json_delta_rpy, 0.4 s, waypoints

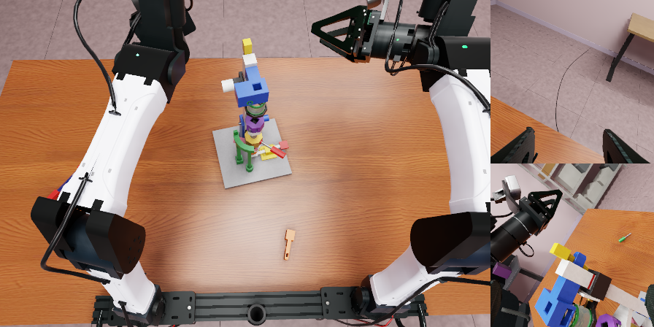R 462 -116 407, 39 90 -22, 51 -41 -76, 91. L 565 193 378, 91 27 -32, 36 -90 25, 45. Camera 58 35 795, 37 -1 -93, -2 -100 1

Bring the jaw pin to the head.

{"right": {"position": {"x": 0.1, "y": 0.0, "z": 0.2}, "rotation": {"roll": -0.1, "pitch": 0.0, "yaw": 0.0}}, "left": {"position": {"x": 34.9, "y": 129.9, "z": -126.3}, "rotation": {"roll": 7.1, "pitch": 19.9, "yaw": -10.3}}}
